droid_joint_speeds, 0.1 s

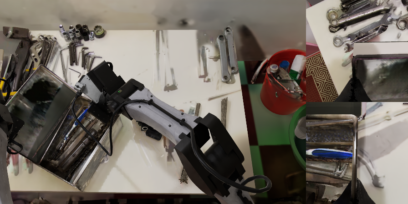R joints 44 132 107 -30 -11 -14, 393 202 64, 27 53 -81, 88 -47 -1, 2. L joints 25 79 71 -62 -20 -35, 248 410 177, 14 45 -88, 90 -44 -8, 2. Camera -6 11 855, 46 2 -89, 0 -100 -3

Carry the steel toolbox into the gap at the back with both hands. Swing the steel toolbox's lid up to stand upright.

[0.00, 0.00, 0.00, 0.00, 0.00, 0.00, 1.00, -0.49, -0.28, -0.22, -0.10, -0.40, -0.48, 1.00]
